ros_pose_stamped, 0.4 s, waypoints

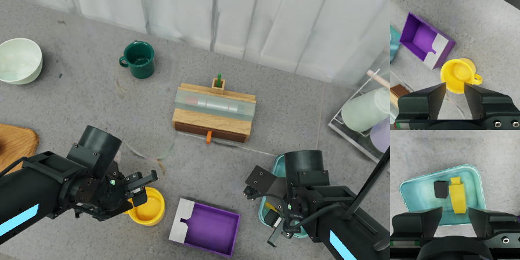R 379 -161 75, 21 -2 -98, -90 38 -20, 45. L 302 142 113, 9 -34 -94, -50 79 -34, 31. Camera 210 0 780, 38 9 -92, 24 -97 0
right_pose: {position: {x: 0.3793, y: -0.1610, z: 0.0750}, orientation: {x: -0.552, y: 0.827, z: -0.066, w: 0.081}}
right_gripper: {position: 0.0453}
left_pose: {position: {x: 0.3021, y: 0.1419, z: 0.1127}, orientation: {x: 0.265, y: -0.947, z: 0.180, w: 0.003}}
left_gripper: {position: 0.0308}

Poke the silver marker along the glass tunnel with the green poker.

right_pose: {position: {x: 0.4039, y: -0.1326, z: 0.1086}, orientation: {x: -0.488, y: 0.853, z: -0.061, w: 0.172}}
right_gripper: {position: 0.0457}
left_pose: {position: {x: 0.3018, y: 0.1419, z: 0.1126}, orientation: {x: 0.266, y: -0.947, z: 0.179, w: 0.003}}
left_gripper: {position: 0.0320}
